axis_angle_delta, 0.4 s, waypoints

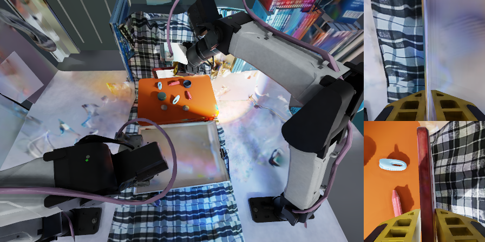R 458 -14 190, 31 57 -76, 91 6 42, 13. L 125 117 106, 23 1 -97, 3 -100 -1, 3. Camera 48 -1 561, 47 -5 -88, -5 -100 3

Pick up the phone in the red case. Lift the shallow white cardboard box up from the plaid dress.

right position: -0.3 -0.1 -0.1; rotation: -0.40 0.87 0.28 0.4; gripper: 0.0
left position: 0.1 0.0 0.1; rotation: -0.55 -0.83 0.04 1.0; gripper: 0.0
